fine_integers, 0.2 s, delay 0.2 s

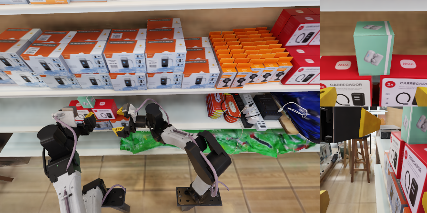R 269 145 168, 5 100 0, 100 -5 1, 85. L 269 287 220, 99 1 -16, 1 -100 1, 73. Camera -111 -55 748, 62 0 -78, -1 -100 -1
26888,14472,16800,-12449,-11900,-12506,8500,26939,28729,22016,23851,244,20398,7314

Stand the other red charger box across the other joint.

26880,14465,16775,-12455,-11879,-12493,8540,26731,28539,23443,23603,-51,20795,7402
